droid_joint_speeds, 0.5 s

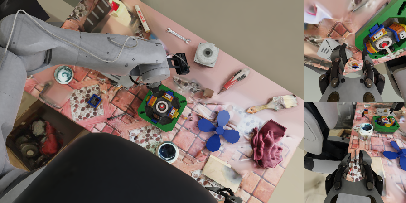R joints -18 -26 -49 -83 -72 -14 -58, 170 -216 82, -9 93 -35, 100 9 0, 24. L joints 19 -62 5 -83 16 15 -66, 383 128 73, 0 0 -100, -67 -74 0, 43. Camera 198 8 1078, 13 8 -99, 54 -84 0

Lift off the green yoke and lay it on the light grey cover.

[0.00, 0.00, 0.00, 0.00, 0.00, 0.00, 0.00, 0.80, 0.00, -0.08, 0.00, 0.04, 0.00, 0.04, -0.02, 0.64]
